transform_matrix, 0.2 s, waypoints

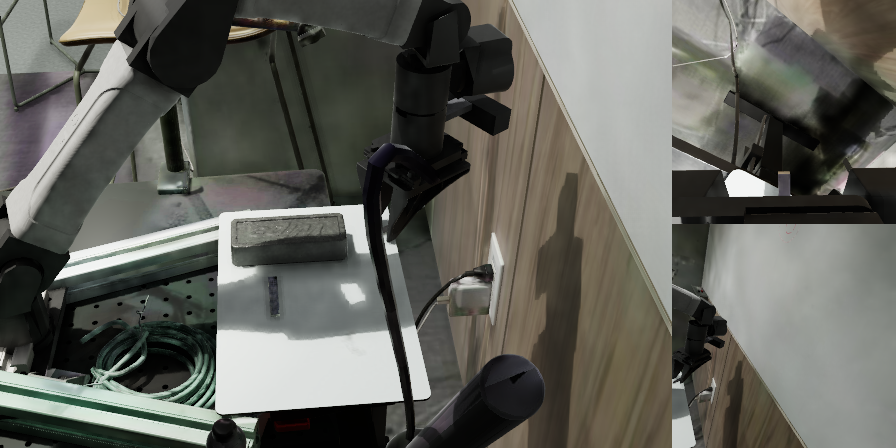R 386 109 67, -2 -1 -100, 56 -83 -1, 31. Camera 272 -628 674, 6 77 -63, 100 -8 0
matrix: 0.826 0.564 -0.021 0.386 0.564 -0.826 -0.007 0.109 -0.021 -0.006 -1.000 0.067; gripper: 0.031

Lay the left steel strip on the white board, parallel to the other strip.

matrix: 0.826 0.564 -0.020 0.386 0.564 -0.826 -0.007 0.109 -0.021 -0.006 -1.000 0.066; gripper: 0.030
